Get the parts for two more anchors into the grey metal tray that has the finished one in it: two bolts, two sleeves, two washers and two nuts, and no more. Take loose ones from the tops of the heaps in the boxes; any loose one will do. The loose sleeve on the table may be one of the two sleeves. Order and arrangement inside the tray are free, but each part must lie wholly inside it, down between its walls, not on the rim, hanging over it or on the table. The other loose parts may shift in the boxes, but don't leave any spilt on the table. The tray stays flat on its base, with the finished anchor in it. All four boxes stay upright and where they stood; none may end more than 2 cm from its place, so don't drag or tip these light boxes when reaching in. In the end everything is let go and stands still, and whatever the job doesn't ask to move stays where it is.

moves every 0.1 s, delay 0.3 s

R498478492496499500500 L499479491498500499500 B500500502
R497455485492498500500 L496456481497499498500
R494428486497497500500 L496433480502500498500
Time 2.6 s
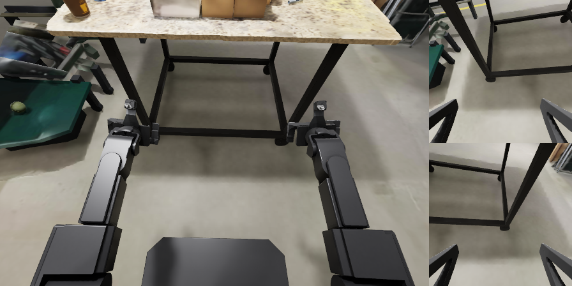C558 R577628348515551585598482493099e577606229 L436632349493555583599516497099e427607232

R499426486497497499500 L490433478501500499500
R499428486497497499500 L490436477500500500500
R499426488498497499500 L491436477501499500500
R498428487498497500500 L493436477501499499500
R498430486497498499500 L493435478501499499500
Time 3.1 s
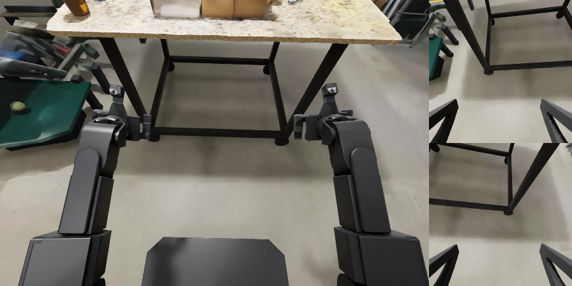C558 R573607338510569572599484502099e583604233 L435611339495564577599511496099e424606230

R498431486497498499500 L492431480502499499500
R497432486497495497500 L492430481502500499500
R506438475490494491500e628303565 L492433479502500500500e391432529
R506437468487496492500e578311551 L492434479502499500500e340365540
R508435464486498493500e543331531 L491439470496503507500e346325545
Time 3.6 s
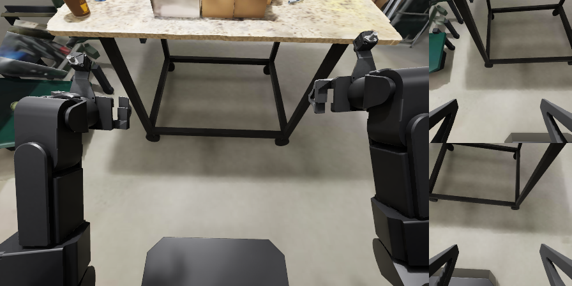C558 R568577333501575566599492508099e603581250 L434584327498571571600506496099e411595237

R509432465487499494500e522354511 L493435465495503506500e393321543
R508430470488499495500e509378495 L490434463496502506500e439343525
R504430477490498497500e501398485 L493438467498502504500e472382505
R501454500493499498500e495439493 L501451476499503502500
R504481521495500498500 L500460481500502501500
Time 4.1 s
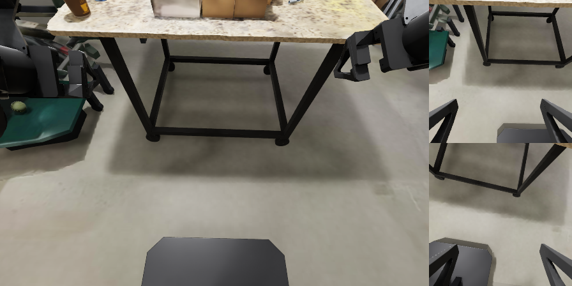C558 R566550321500589546598491518099e630521266 L429554317498573569600502501099e371547253

R503506527490502500500 L498470482498500500500
R500503521494502501500 L496475488e498468487
R500502511497501500500e494486503 L498480490500500501500
R501503503e497483498 L498487488
R503497503 L497482491500500500500
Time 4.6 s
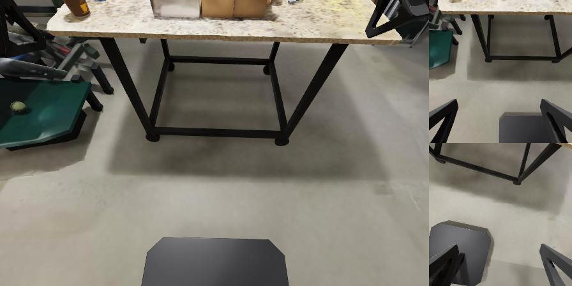C558 R566537325500593536597491521099e629498265 L429533310500573568600501498099e365513252

R500499502 L497488491
R500502501 L497490493
Re496485497 L497493494
Re496481496 L497495494499499499500
R503495502 L497496494
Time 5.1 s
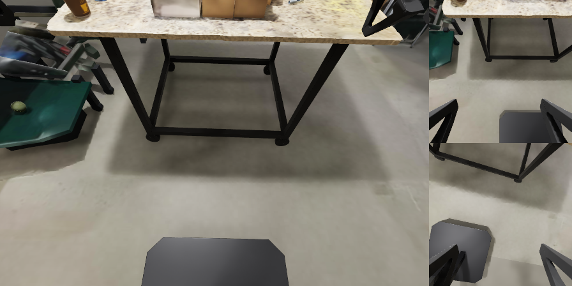C558 R567538325501594534597491521099e627494265 L429527306501575566600501497099e365505248

L497495495
L497494495
Re496483495 L497497496
Re496483495 L497500497
R502496500 L497503497e500495493
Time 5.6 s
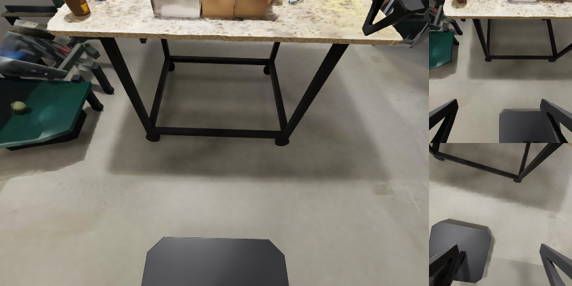C558 R567538325501594534597491521099e627490264 L429524304502575566600500497099e365502245

L498503497e500495493
L497500497
L498503498
R499502499 L498504498
L499502499
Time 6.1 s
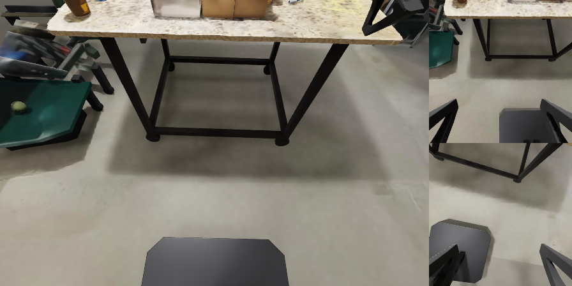C558 R567538326501594535597491521099e626487264 L429522304501575566600501497099e365500244

hold
hold
hold
B504502500
B509504500
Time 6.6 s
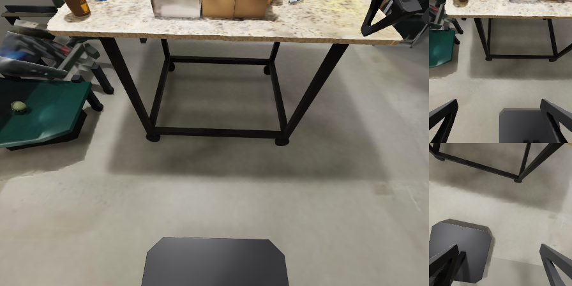C558 R566538325501594534597491521099e626487264 L428524304501576565600500498099e365500243

B514505500
B517507500
B519508500
B519508500
B519508500
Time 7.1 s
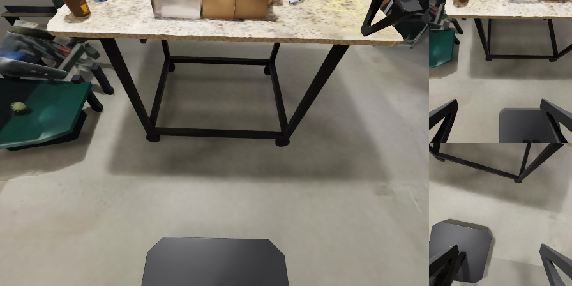C558 R566538326501594534597491521099e625487265 L428524305501576565600500498099e364500244

B519508500
B519508500
B519508500
B519508500
B519508500
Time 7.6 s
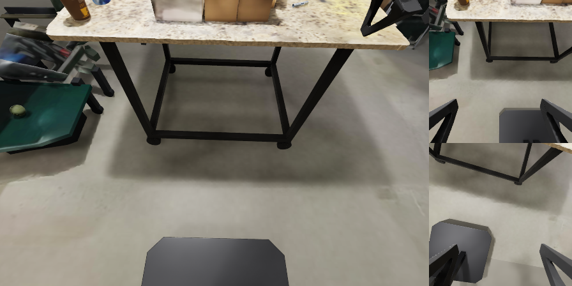C558 R570536324501594534597491522099e629485263 L432522301501576565600500499099e368498240

B519507500
B518507500
B518507500
B518508500
B519508500
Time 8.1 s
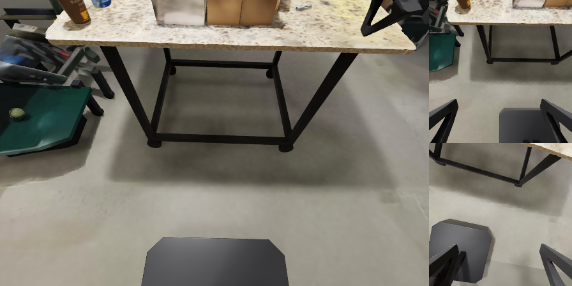C559 R568540326501594534597491522099e627488265 L430525303501576565600500499099e366502242

B519508500
B519508500
B519508500
B519508500
B519508500
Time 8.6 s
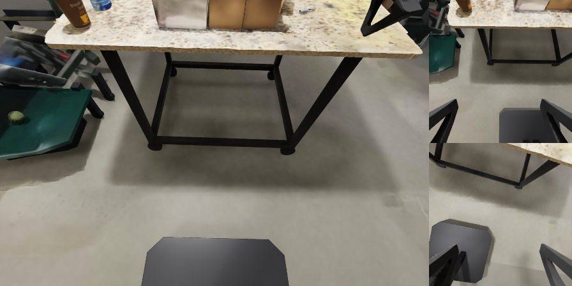C558 R569539325501594534598491520099e628487263 L431524305502576565600500497099e367500245

B519508500
B519508500
B519508500
B519508500
B519508500
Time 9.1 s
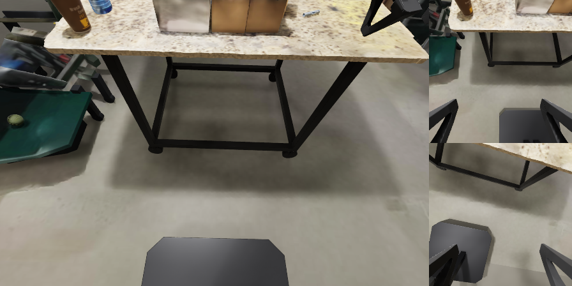C559 R569537328501594534597491522099e628485267 L431522306501576565600500499099e367499245

B519508500
B519508500
B519508500
B519508500
B519507500
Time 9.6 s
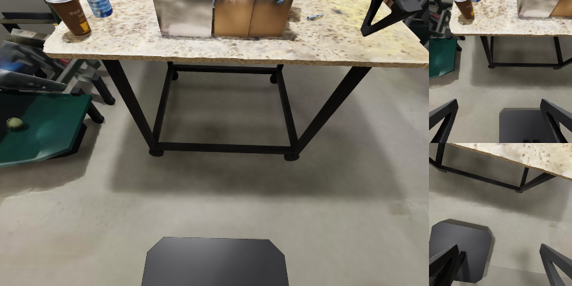C558 R569538329501594534597491522099e629487268 L431524306501576565600500499099e368500245

B518507500
B518507500
B518508500
B519508500
B519508500
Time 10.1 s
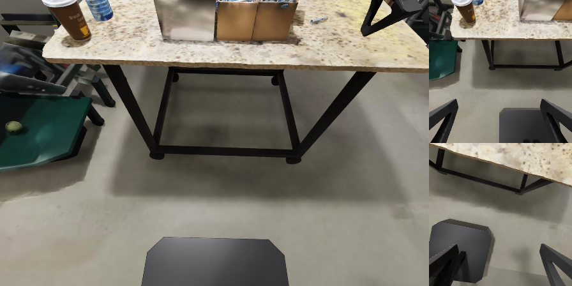C558 R570537328501594534597491522099e630486267 L432523305501576565600500499099e369499244

B519508500
B519508500
B519508500
B519508500
B519508500
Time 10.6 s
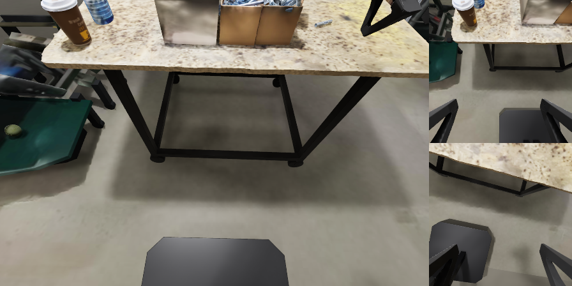C558 R572538331501594534597491522099e631486269 L434523308501576565600500499099e371500247

B519508500
B519508500
B519508500
B519508500
B519508500
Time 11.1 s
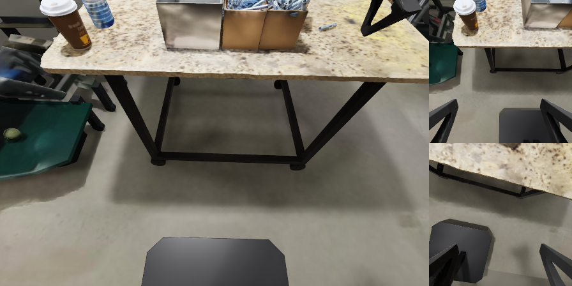C558 R571536328500594534597491523099e631484268 L433521303500576565600500500099e371498241

B519508500
B519508500
B519508500
B519507500
B518507500
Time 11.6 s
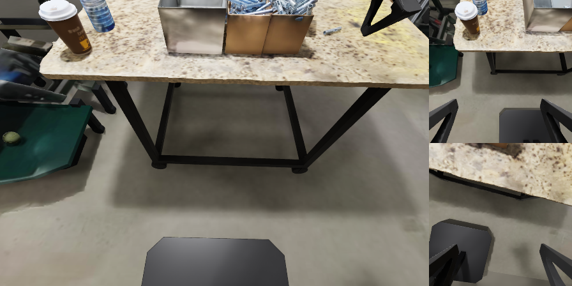C558 R572537328501594534598491520099e631486265 L434523307502576565600500497099e370499247

B518507500
B518508500
B519508500
B519508500
B519508500
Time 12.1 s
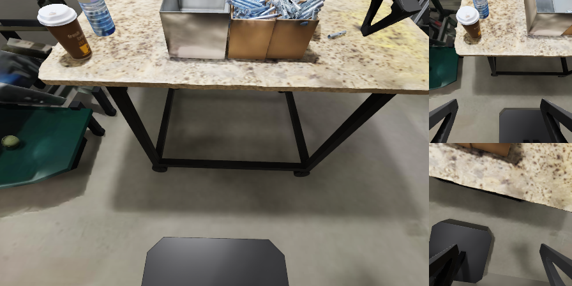C558 R568539328501594534597491522099e627487266 L430524305501576565600500498099e367501244

B519508500
B519508500
B519508500
B519508500
B519508500
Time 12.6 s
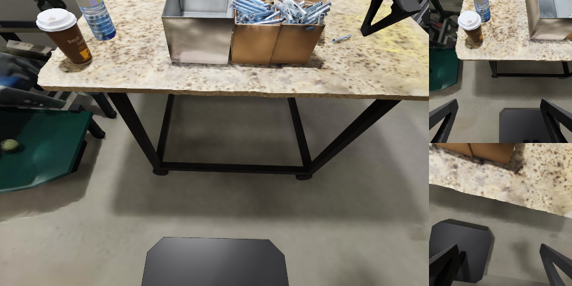C559 R569539328500594534597491522099e629487267 L431524305500576565600500499099e368501243

B519508500
B519508500
B519508500
B519508500
B519508500
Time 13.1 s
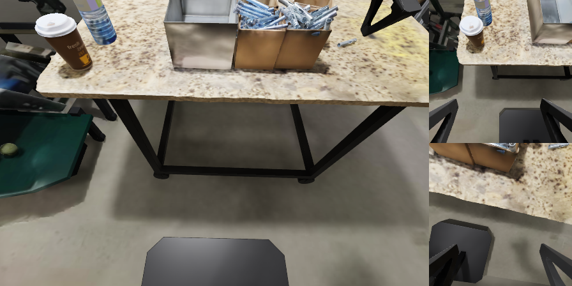C559 R569539326501594534597491522099e629488265 L431525304501576565600500499099e368501243

B519508501
B518507500
B518507500
B518507500
B519508500
